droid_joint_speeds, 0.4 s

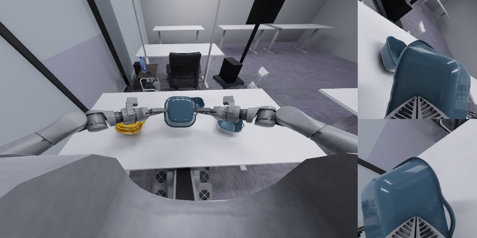R joints -80 -67 -11 -113 107 -34 12, 332 -84 214, 46 81 -36, 29 -52 -81, 0. L joints 92 68 -1 -113 -106 32 -15, 329 119 220, 51 -79 -35, -27 -53 80, 0. Base. Head 0 51. Camera -113 25 672, 63 0 -77, 0 -100 -1

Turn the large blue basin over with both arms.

[0.56, 0.30, -0.41, 0.31, 0.34, -0.29, -0.64, 1.00, -0.48, -0.18, 0.38, 0.24, -0.42, 0.24, 0.61, 1.00, 0.000, 0.000, 0.000, 0.00, 0.00]
